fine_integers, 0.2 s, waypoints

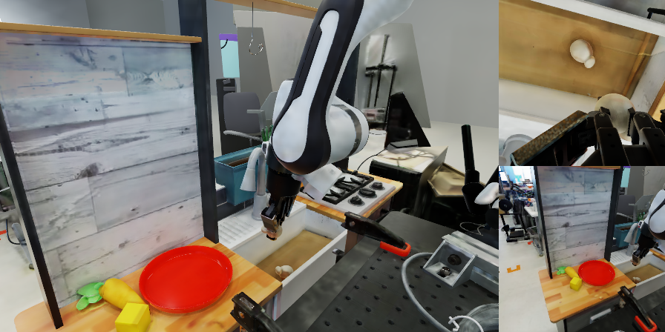R 544 -131 48, 14 3 -99, -29 96 -2, 17. Camera 167 304 416, 68 -65 -34, -69 -73 0
54388,-13127,4819,-4395,29659,71,1728

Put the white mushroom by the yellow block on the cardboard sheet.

55977,-14094,241,-2388,30104,126,0
